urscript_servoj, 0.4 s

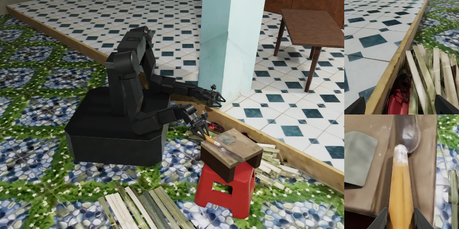R joints -13 10 -10 -103 8 -27 68, 564 -412 386, 62 -52 -58, -64 -77 1, 26. L joints 15 -3 -10 72 5 -15 -7, 669 91 285, 90 -39 -18, -40 -92 1, 69. Torso joints 328. Base. Camera 522 -1716 1412, -9 82 -56, 99 10 0
servoj([-0.2283, 0.1699, -0.1709, -1.8031, 0.1449, -0.4759, 1.1788]) # right
rq_move(190) # right
servoj([0.2630, -0.0542, -0.1769, 1.2650, 0.0920, -0.2561, -0.1231]) # left
rq_move(78) # left
set_torso([0.328])
set_base([0.000, 0.000, 0.0000])

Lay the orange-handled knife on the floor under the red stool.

servoj([-0.2111, 0.2008, -0.1845, -1.9343, 0.1358, -0.4360, 1.3373]) # right
rq_move(255) # right
rq_move(76) # left
